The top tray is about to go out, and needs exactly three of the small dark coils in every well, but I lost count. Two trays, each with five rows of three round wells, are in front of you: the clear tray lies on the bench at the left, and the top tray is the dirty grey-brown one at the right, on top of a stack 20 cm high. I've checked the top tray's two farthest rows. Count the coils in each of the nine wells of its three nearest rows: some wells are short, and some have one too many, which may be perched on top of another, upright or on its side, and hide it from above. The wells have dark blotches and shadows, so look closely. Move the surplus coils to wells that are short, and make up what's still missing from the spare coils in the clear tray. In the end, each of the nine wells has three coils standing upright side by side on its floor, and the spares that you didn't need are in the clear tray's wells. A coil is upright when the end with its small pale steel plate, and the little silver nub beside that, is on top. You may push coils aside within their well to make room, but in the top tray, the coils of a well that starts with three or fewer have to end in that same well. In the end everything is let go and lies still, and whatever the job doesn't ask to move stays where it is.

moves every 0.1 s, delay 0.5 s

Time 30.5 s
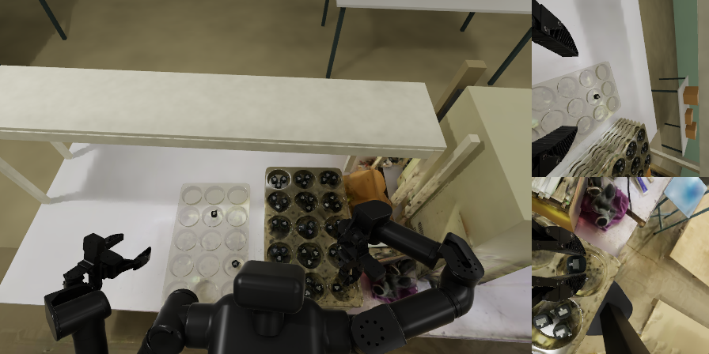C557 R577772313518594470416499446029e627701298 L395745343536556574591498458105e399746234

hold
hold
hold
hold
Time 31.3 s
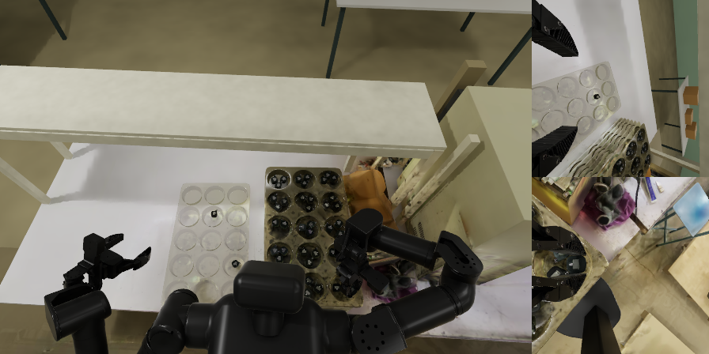C557 R578777308522593472423499436029e626698299 L395745343536556574591498458105e399746234

R500515499e497496506
R501512501
R500510500
R500509499
R500507500
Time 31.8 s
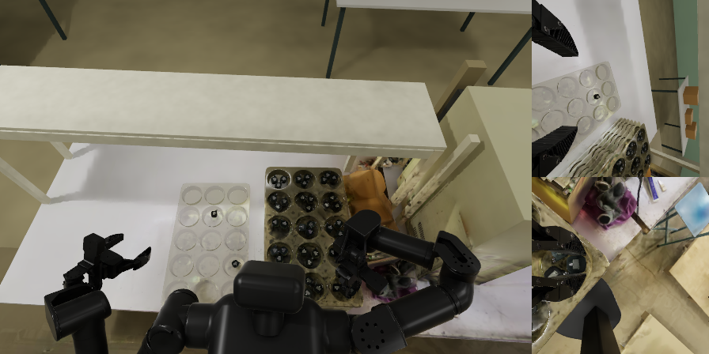C557 R577782307521594472423498436029e626699300 L395745343536556574591498458105e399746234

R499505500
R499502500
Re499496501
Re499495501
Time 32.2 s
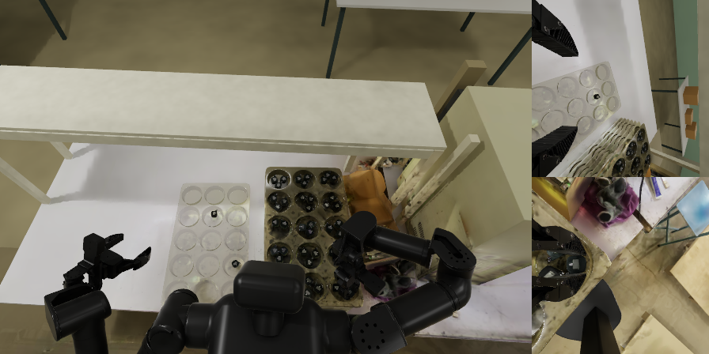C557 R578786307522593472423499436029e625699302 L395745343536556574591498458105e399746234

hold
hold
hold
hold
